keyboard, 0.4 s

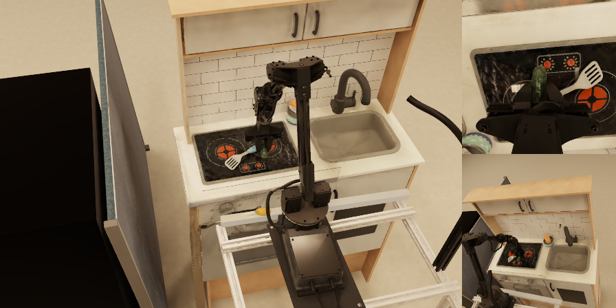R 89 930 907, 1 100 0, -99 1 -14, 19. Camera 980, 0 73 69, 100 0 0

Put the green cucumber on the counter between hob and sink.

> d54 w11 e1 x19
